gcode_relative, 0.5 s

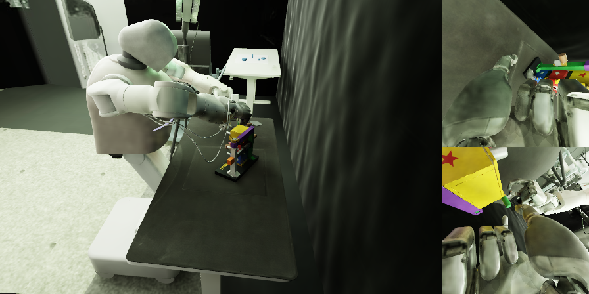R 476 83 249, -2 62 -78, -99 -10 -5, 29, tips -52 -76 196, -49 -112 195, -28 -79 96, -7 -84 89, 10 -90 78. L 483 240 125, 84 -24 -49, -28 -96 -1, 37, tips -46 71 196, -44 116 196, -25 77 97, -6 79 93, 13 85 84. Camera 473 -1095 816, -6 84 -53, 100 7 0

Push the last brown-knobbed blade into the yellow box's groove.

T1 G91 G1 X0.0 Y0.0 Z0.0 A0.0 B0.0 C0.0 S30.8
T2 G91 G1 X45.0 Y175.7 Z-55.6 A-0.6 B3.5 C27.0 S40.8
